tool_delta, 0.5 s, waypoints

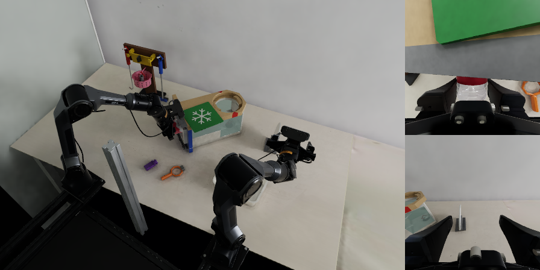R 330 791 671, 39 34 85, 91 0 -42, 99. L -137 896 826, 16 93 34, 36 26 -90, 53. Camera 993, 0 75 66, 100 0 0

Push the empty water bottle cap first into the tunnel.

R500500500500500500501 L500500500500499499525
